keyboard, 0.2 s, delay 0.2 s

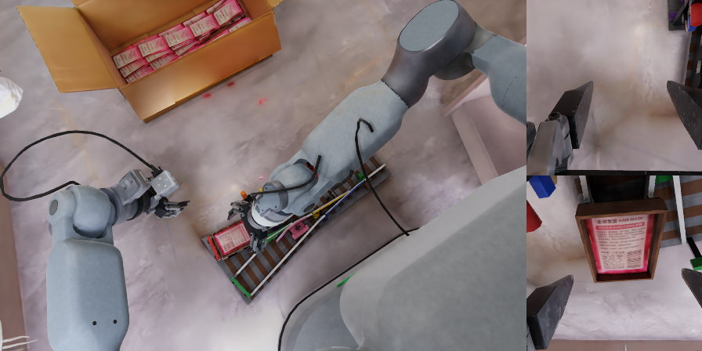R -67 971 93, -44 87 -23, 45 0 -89, 89. L -202 909 191, 38 88 30, 60 2 -80, 60. Camera 1089, 0 97 25, 100 0 0

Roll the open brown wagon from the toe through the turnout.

R> d5 r21 s2
